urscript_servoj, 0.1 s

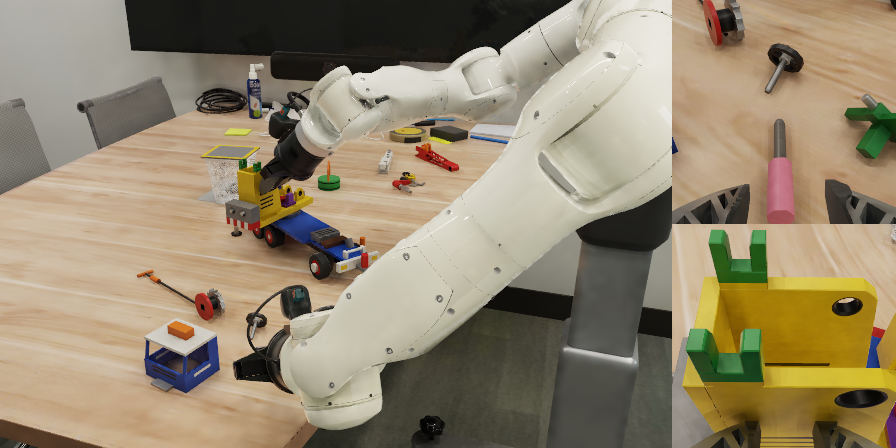R joints -35 -86 21 -72 95 15 -81, 572 19 125, 69 -17 -70, -24 -97 1, 17. L joints 72 -10 -27 -69 -65 -29 -47, 372 394 46, 54 -67 -50, -78 -63 -1, 31. Camera 47 1043 529, 33 -86 -38, -93 -36 -1
servoj([-0.6034, -1.5063, 0.3594, -1.2545, 1.6515, 0.2531, -1.4209]) # right
rq_move(208) # right
servoj([1.2569, -0.1797, -0.4712, -1.1973, -1.1390, -0.5087, -0.8233]) # left
rq_move(168) # left

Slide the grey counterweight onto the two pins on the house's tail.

servoj([-0.6024, -1.5108, 0.3687, -1.2910, 1.6607, 0.2476, -1.4776]) # right
rq_move(209) # right
servoj([1.2858, -0.1860, -0.4614, -1.1348, -1.1798, -0.5631, -0.8607]) # left
rq_move(171) # left
